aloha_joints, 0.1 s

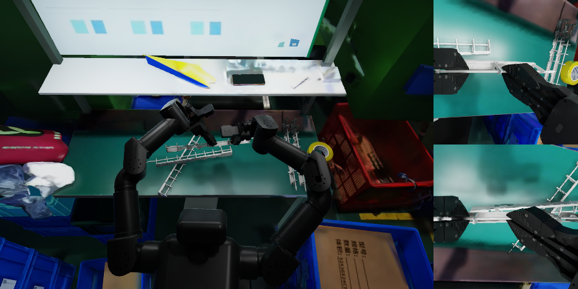R joints -123 -41 116 -95 -41 32 56, 588 -127 202, 30 24 -92, 92 17 34, 5. L joints -111 12 -105 -52 63 46 -68, 570 -27 202, -5 -52 -85, -97 -17 16, 5. Camera -148 -44 1255, 56 0 -83, 3 -100 2
[-1.939, 0.217, -1.825, -0.911, 1.103, 0.807, -1.184, 0.04, -2.155, -0.717, 2.019, -1.655, -0.710, 0.563, 0.977, 0.05]

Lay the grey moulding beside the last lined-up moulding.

[-1.940, 0.217, -1.825, -0.910, 1.103, 0.808, -1.187, 0.27, -2.155, -0.719, 2.021, -1.656, -0.709, 0.560, 0.974, 0.00]
